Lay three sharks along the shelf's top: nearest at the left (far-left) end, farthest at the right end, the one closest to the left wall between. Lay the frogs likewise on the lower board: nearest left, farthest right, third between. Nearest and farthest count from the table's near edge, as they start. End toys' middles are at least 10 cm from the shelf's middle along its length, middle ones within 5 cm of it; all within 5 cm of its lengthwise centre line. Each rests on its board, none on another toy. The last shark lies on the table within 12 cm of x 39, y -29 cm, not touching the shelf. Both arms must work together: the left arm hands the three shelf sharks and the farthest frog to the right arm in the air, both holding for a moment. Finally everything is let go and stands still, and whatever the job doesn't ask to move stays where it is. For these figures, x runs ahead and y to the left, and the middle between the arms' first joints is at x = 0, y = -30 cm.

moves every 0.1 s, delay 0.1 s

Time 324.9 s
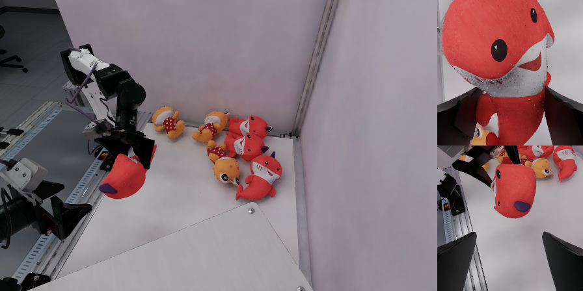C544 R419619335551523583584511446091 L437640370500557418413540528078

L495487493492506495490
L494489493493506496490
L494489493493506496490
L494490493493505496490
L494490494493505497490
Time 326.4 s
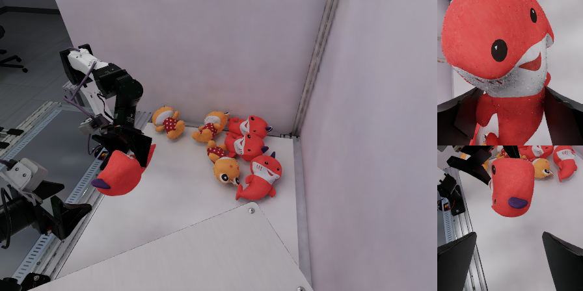C544 R419619335551523583584511446091 L436637368499551414416546529077

L499501498
hold
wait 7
R507502506502498500500
R515504513503497500500
R526510529504496501500
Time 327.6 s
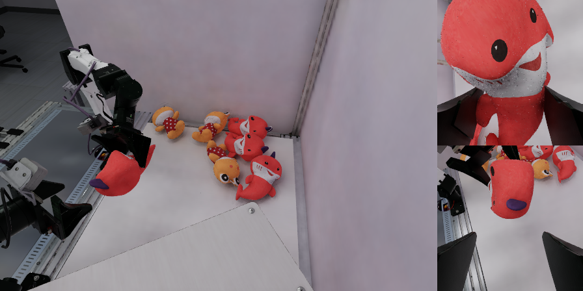C544 R420619335551522583584510447091 L436637368498551414417547530077

R533516543505496503500
R534516545504499503500
R532512540503503501500
R526505528502506499500
R520498521502506497500
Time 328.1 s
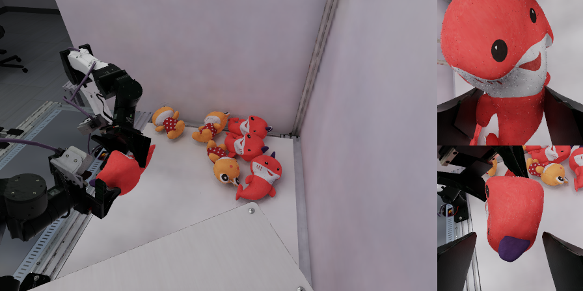C544 R429625351542521588588515454091 L436637368498551414417547530077

R517500515502505498500
R515503513501504499500
R510502509501503500500
R506501505
R503500502
